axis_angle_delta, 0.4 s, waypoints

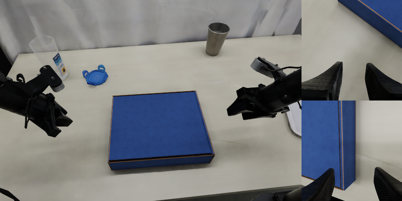R 217 -214 139, 18 48 -86, -1 -87 -49, 49. L 249 249 134, 22 -33 -92, -83 -56 0, 29. Camera -49 37 548, 63 -4 -78, -9 -100 -2

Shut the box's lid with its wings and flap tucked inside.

done
